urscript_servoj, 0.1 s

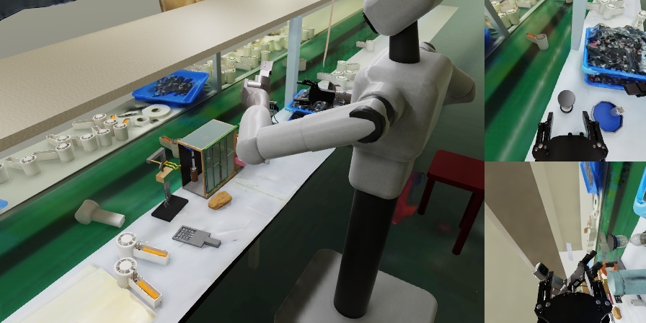R joints -45 48 12 -121 135 8 19, 402 -263 216, 91 41 11, 4 16 -99, 60. L joints -64 11 74 -77 -54 44 -13, 495 -180 146, 26 -72 -64, -94 -34 0, 57. Camera -187 1022 825, 46 -69 -56, -84 -55 -1
servoj([-0.7858, 0.8341, 0.2110, -2.1133, 2.3607, 0.1388, 0.3364]) # right
rq_move(36) # right
servoj([-1.1238, 0.1948, 1.2990, -1.3470, -0.9436, 0.7594, -0.2185]) # left
rq_move(47) # left

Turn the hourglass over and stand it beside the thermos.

halt
